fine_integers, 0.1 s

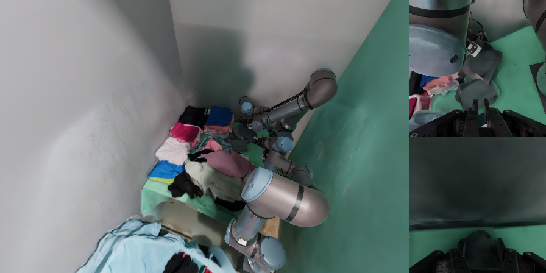R 257 -580 40, -13 -40 -91, -99 5 12, 53. L 180 -257 199, 44 -51 -74, -86 0 -51, 12. Camera 233 546 1101, 24 -61 -75, -93 -36 0
25722,-57993,4033,19172,-19566,2792,5347,17987,-25687,19889,-19108,22166,-11402,1184

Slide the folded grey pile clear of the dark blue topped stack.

22236,-57477,4014,15707,-21872,2128,1518,17399,-30357,13781,-20398,21777,-11450,1159
